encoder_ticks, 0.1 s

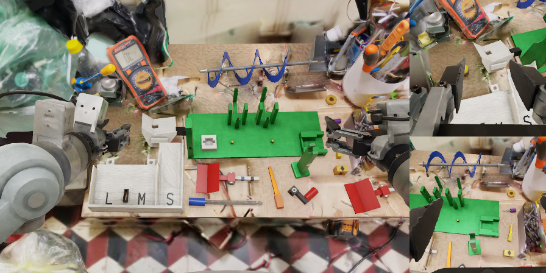R joints -80 37 16 137 60 -30 40, 422 -212 286, 81 12 -57, 14 -99 0, 92. L joints 67 -32 -9 -124 -70 36 -34, 440 229 212, 66 -16 -73, -24 -97 -1, 45. Camera 103 46 844, 44 1 -90, 1 -100 -1
1137,2473,2234,3602,2733,1704,2507,92,2810,1680,1951,632,1254,2463,1667,45

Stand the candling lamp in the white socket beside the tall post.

1137,2473,2234,3602,2733,1704,2507,92,2756,1698,2001,677,1246,2472,1696,46
